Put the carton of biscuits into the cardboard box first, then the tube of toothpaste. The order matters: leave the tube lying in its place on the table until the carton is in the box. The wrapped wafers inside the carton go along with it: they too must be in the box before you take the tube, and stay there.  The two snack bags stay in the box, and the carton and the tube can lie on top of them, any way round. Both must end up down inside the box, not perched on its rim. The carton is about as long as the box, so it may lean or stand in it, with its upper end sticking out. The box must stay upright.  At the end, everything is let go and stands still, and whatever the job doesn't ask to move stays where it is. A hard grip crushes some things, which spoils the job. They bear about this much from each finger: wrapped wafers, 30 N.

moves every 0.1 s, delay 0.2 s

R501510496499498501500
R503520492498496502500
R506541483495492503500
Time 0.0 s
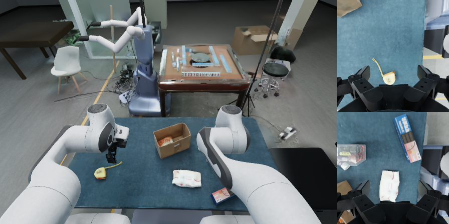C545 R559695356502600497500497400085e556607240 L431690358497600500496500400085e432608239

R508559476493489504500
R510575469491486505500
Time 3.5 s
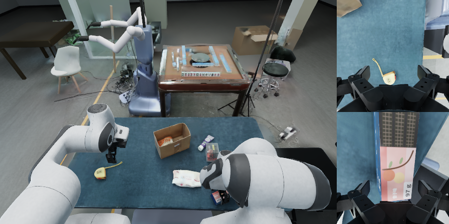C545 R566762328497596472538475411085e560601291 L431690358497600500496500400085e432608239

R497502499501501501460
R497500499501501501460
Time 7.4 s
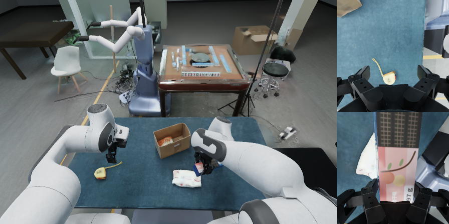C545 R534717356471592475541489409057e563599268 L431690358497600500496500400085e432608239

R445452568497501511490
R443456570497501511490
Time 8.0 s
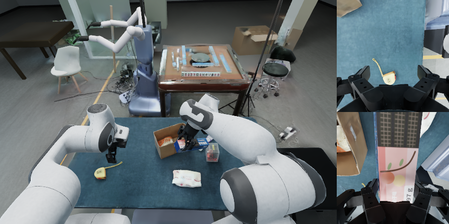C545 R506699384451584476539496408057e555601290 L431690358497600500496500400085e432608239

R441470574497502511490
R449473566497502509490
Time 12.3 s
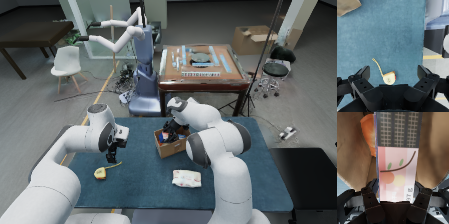C545 R487732414439575474537498407057e542622329 L431690358497600500496500400085e432608239

R499503499
R500503499
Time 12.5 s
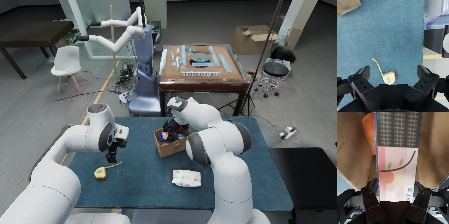C545 R487732414438575475537499407057e542622329 L431690358497600500496500400085e432608239

R500502499
hold
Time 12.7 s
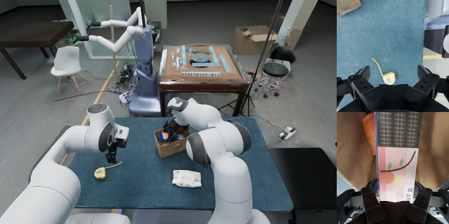C545 R487732414438574475537500407057e542622329 L431690358497600500496500400085e432608239

hold
hold
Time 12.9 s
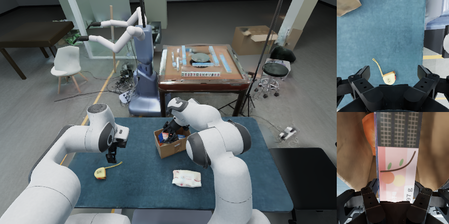C545 R487733414438574475537500407057e542622329 L431690358497600500496500400085e432608239

R500499500500500500514
R500499500500500500512
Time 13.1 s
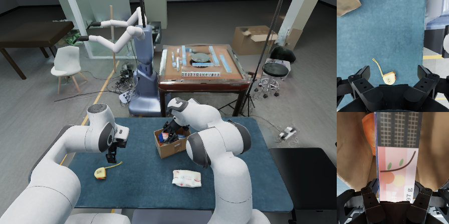C545 R487733414438574475537500407057e542622329 L431690358497600500496500400085e432608239

R500499500500500500512
R500499500500500500506
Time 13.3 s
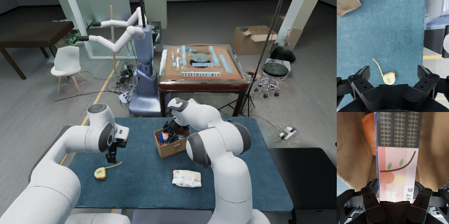C545 R487733414438574475537500407066e542622329 L431690358497600500496500400085e432608239

hold
hold
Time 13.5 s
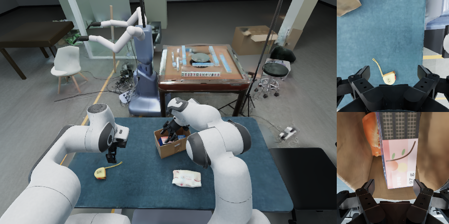C545 R487733414438574475537500407069e542622329 L431690358497600500496500400085e432608239

hold
hold
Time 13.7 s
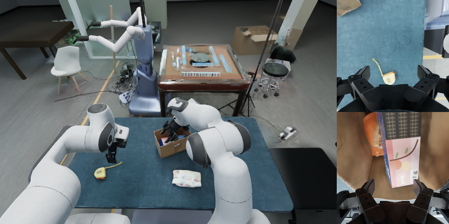C545 R487733414438574475537500407069e542622329 L431690358497600500496500400085e432608239

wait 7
R503490501
R507480503
R515461505
R523446506499499499500
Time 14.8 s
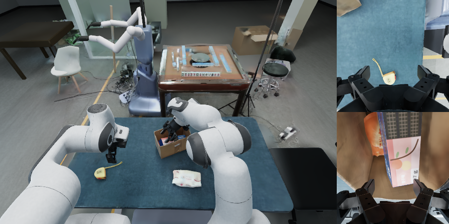C545 R487731415438574476536501407069e542621328 L431690358497600500496500400085e432608239

R546450508501496493500
R565459509502493488500
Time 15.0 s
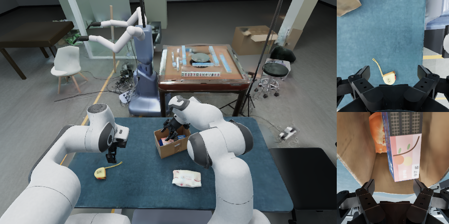C545 R489725416436574477537502407069e544620327 L431690358497600500496500400085e432608239

R580481509504490484500
R586498508505488482500
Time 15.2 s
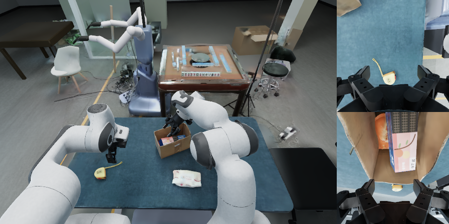C545 R497717418440577477539504408069e546617325 L431690358497600500496500400085e432608239

R588510508506486481500
R587515508507485481500
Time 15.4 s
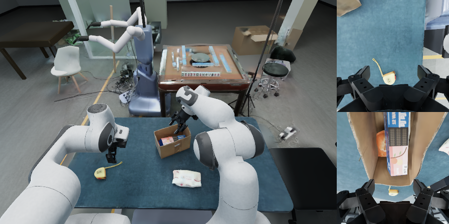C545 R513715420450584478545503411069e549616323 L431690358497600500496500400085e432608239

R586517509508484481500
R586518511509484481500
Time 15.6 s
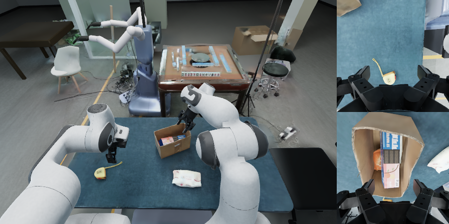C545 R523717421457587478549503413069e550616323 L431690358497600500496500400085e432608239

R582528513512483481500
R579538513513483481500
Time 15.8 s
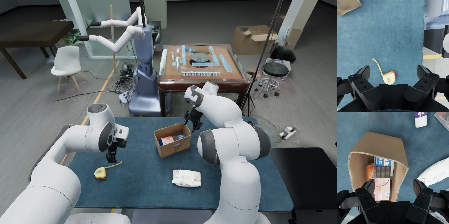C545 R535718422466592479556502417069e552616324 L431690358497600500496500400085e432608239

R568556509514482481500
R558569505514482481500
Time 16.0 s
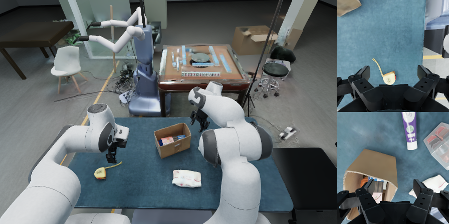C545 R550723425479597486564503423069e553616324 L431690358497600500496500400085e432608239

R542571502512484484500
R530567499510486486500
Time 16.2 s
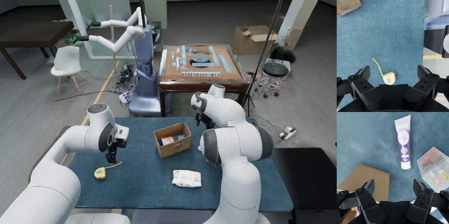C545 R557730427486599491569503427069e553617325 L431690358497600500496500400085e432608239

R519550499507489490500
R512535499505492492500
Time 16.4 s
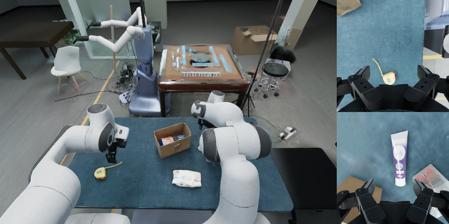C545 R563743427494600497574502433069e553619327 L431690358497600500496500400085e432608239

R507518500503495494500
R504508500502496496500
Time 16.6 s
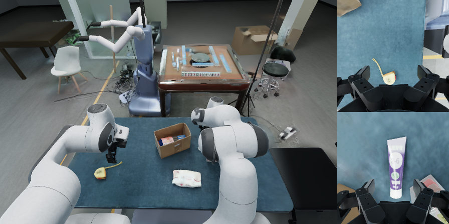C545 R564748426497600499576502435069e552620329 L431690358497600500496500400085e432608239

R503503500501497497500
R503503500500497497500
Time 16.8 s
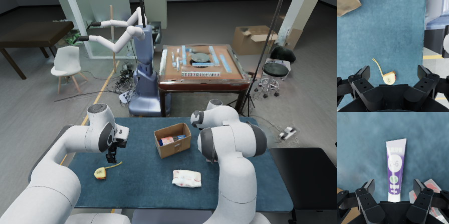C545 R564749426498600500577502436069e552620329 L431690358497600500496500400085e432608239

R503503499500498497500
R503503499500498497500
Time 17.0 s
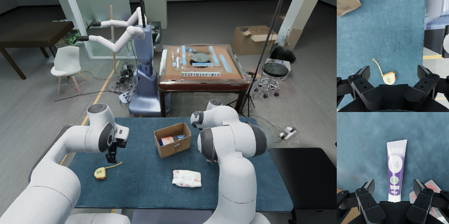C545 R564749427498600500577502436069e552620329 L431690358497600500496500400085e432608239

R502503498
R502503498
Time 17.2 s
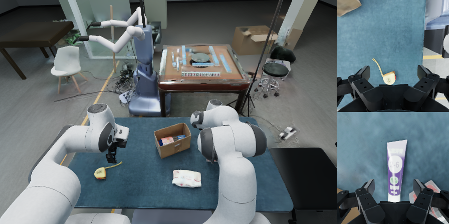C545 R564749427499600500578501437069e552620329 L431690358497600500496500400085e432608239

R502502499
R502501500
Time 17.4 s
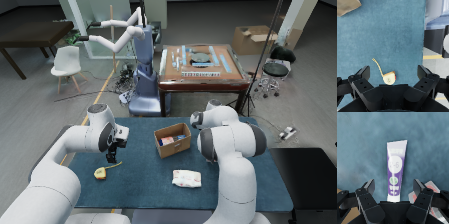C545 R564749426499600500578501438069e552620329 L431690358497600500496500400085e432608239

R502501501
hold
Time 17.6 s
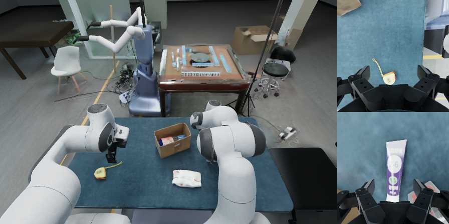C545 R565749426500600500578500438069e552620329 L431690358497600500496500400085e432608239

hold
hold
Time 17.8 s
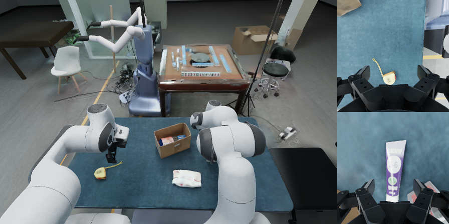C545 R565749426500600500578500438069e551620329 L431690358497600500496500400085e432608239

hold
hold
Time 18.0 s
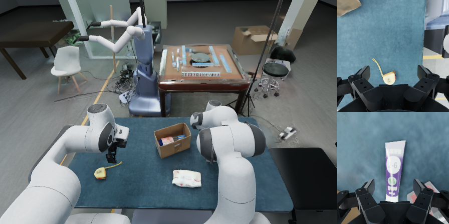C545 R565750426500600500578500438069e551621329 L431690358497600500496500400085e432608239

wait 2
R499508501
R500516501
R500528500
R499536500
R498537500
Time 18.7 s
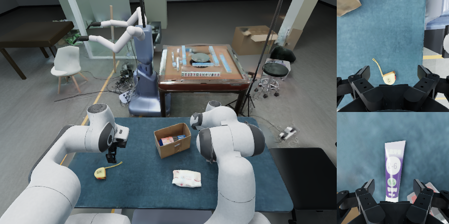C545 R566752426501600500578499438069e551622331 L431690358497600500496500400085e432608239

R497534501
R497527502
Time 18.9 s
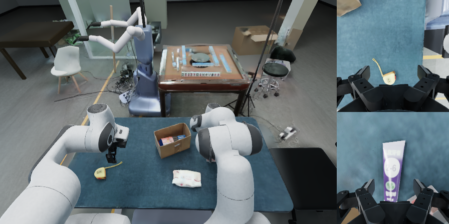C545 R566759425503600500579498438069e551625334 L431690358497600500496500400085e432608239

R497521504500501503500
R497512505500501504500
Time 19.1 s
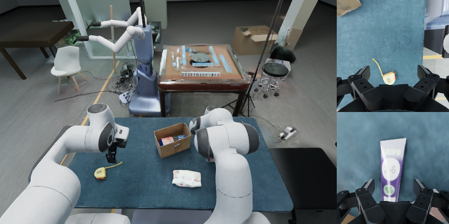C545 R566763425503600500579497438069e550627335 L431690358497600500496500400085e432608239

R497506506500501504500
R496501505501501504460
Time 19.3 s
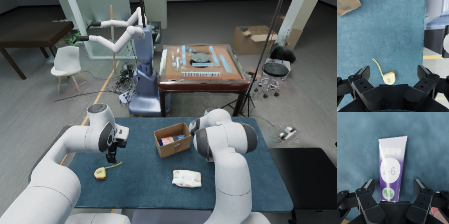C545 R566765425504600499579497438069e550628336 L431690358497600500496500400085e432608239

R496500505501501504460
R496500504501501504460
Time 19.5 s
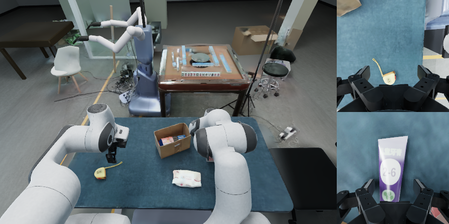C545 R566766425503600499579497438060e550629337 L431690358497600500496500400085e432608239

R496500503500501504460
R496500503500501504460
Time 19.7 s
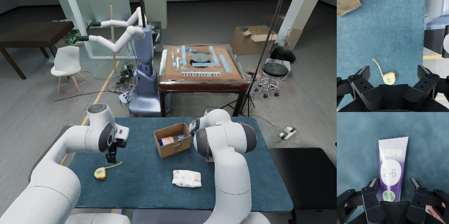C545 R566766425503600499578497438046e550629337 L431690358497600500496500400085e432608239

R498500502500500503463
R499500501500500502463
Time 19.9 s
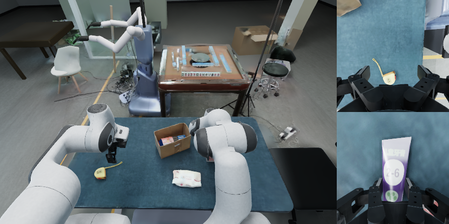C545 R566766426502600500578498437037e551629337 L431690358497600500496500400085e432608239

R499500501500499501463
hold
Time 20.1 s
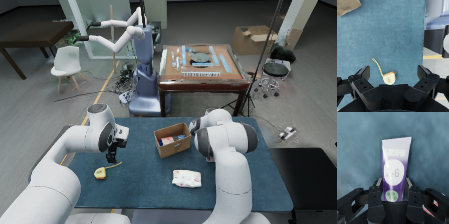C545 R565766426501600500577500437037e551629337 L431690358497600500496500400085e432608239

hold
hold
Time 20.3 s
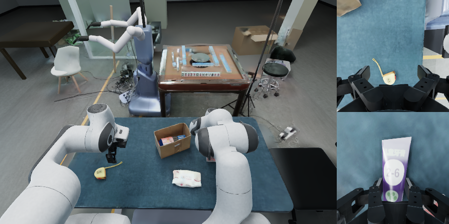C545 R565766426500600500578500437037e552629337 L431690358497600500496500400085e432608239

hold
hold
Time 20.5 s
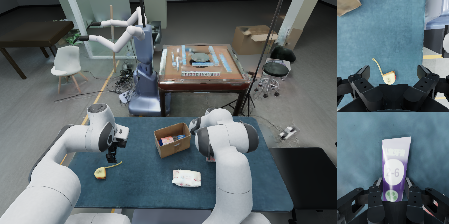C545 R565766426500600500578500437037e552629337 L431690358497600500496500400085e432608239

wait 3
R498489500
R496477501
R495453502498502501490
R494431501497503502490
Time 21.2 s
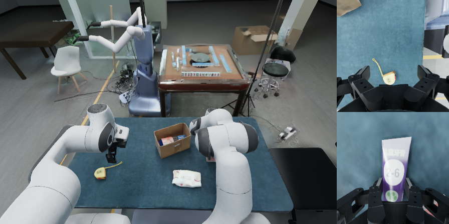C545 R565765427500600500578500438037e552628337 L431690358497600500496500400085e432608239

R495410498496507503490
R497398495495510503490
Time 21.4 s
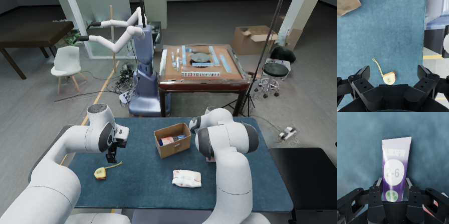C545 R563757428497600498578501437037e552625334 L431690358497600500496500400085e432608239

R482402490493513504490
R467410486492514504490
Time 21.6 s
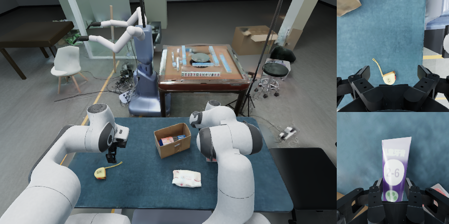C545 R562742429494600496575502434037e553621329 L431690358497600500496500400085e432608239

R445432483491514504490
R429449482492514505490
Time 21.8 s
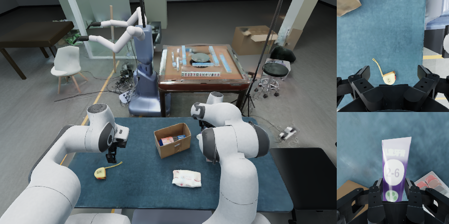C545 R559732429491599494572502431037e553617326 L431690358497600500496500400085e432608239

R417467482492514506490
R413477482492514506490
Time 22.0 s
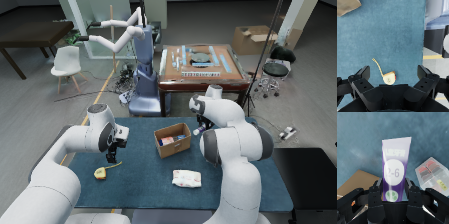C545 R549722427487599490568502427037e552615322 L431690358497600500496500400085e432608239

R415481482493514505490
R419481483493514505490
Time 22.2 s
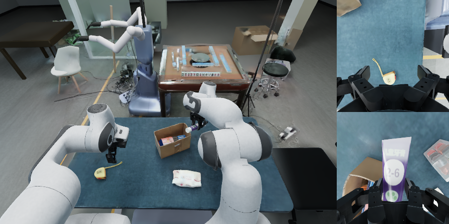C545 R535719426482598488564502423037e550614321 L431690358497600500496500400085e432608239

R432482486494512504490
R445483488495511503490
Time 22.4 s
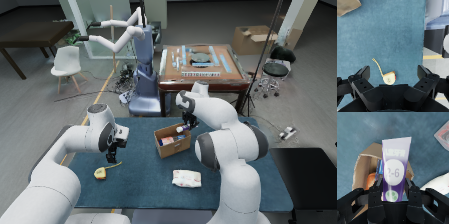C545 R521717424478597486559502420037e547614321 L431690358497600500496500400085e432608239

R466487492496509502490
R481491495497507501490
